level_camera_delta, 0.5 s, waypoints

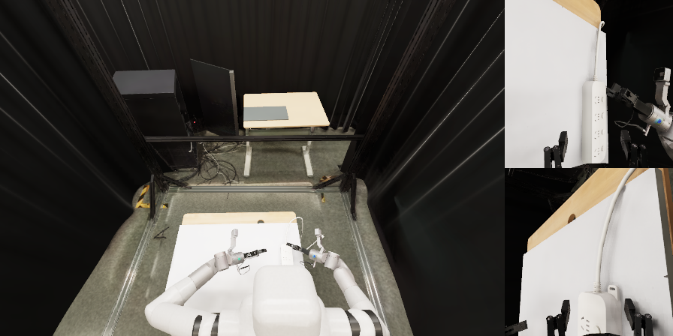R 215 1290 484, -70 50 51, 59 81 1, 70. L 21 1216 421, 76 54 35, 57 -82 2, 69. Camera 1352, -2 75 66, 100 2 0

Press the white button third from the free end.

R505496501500500500501 L500500500500500500501
